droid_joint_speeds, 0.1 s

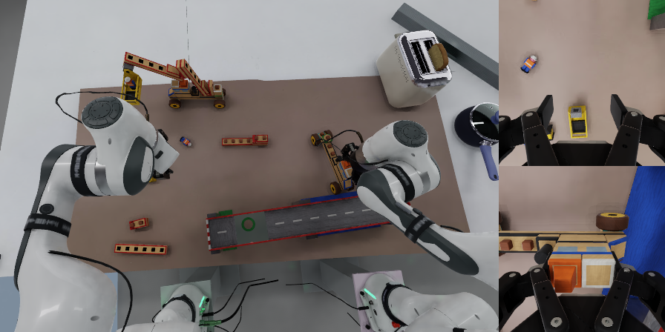R joints 23 -3 -4 -125 0 121 96, 483 -227 124, -1 -1 -100, -97 -25 2, 64. L joints -3 -8 -4 -115 -1 107 82, 517 379 226, 0 0 -100, -100 -7 0, 68. Camera 324 140 934, 23 -2 -97, -5 -100 1

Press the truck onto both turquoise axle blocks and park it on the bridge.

[0.00, 0.00, 0.00, 0.00, 0.00, -0.02, 0.00, 0.73, 0.00, 0.00, 0.00, 0.00, 0.00, 0.00, 0.00, 0.22]
